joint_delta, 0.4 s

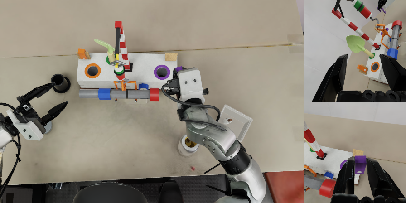R joints -39 -48 13 -23 77 48 -38, 384 -119 186, 91 21 -35, 22 -98 1, 17. L joints -7 63 12 -4 -25 -25 -48, 305 174 223, 64 -76 -10, -54 -36 -76, 53. Camera 79 -54 924, 29 0 -96, 1 -100 0

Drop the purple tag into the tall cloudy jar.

R678369355381538478698483 L500500500500500500500501
